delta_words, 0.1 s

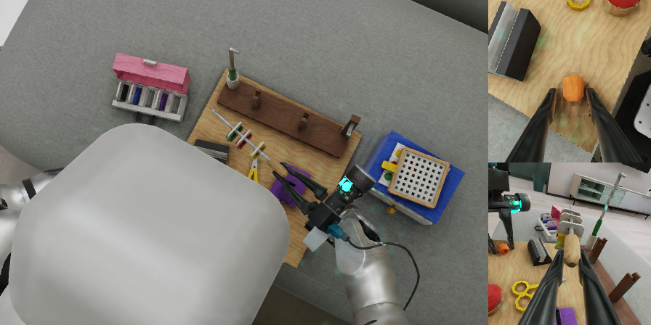R 60 890 127, -74 1 67, 64 -28 72, 13. L -101 987 120, 70 71 2, 3 -1 -100, 29. Camera 1007, 0 99 16, 100 0 0

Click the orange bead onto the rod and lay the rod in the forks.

R right 0 close 13 L right 4 down 3 tipaway 0 close 3
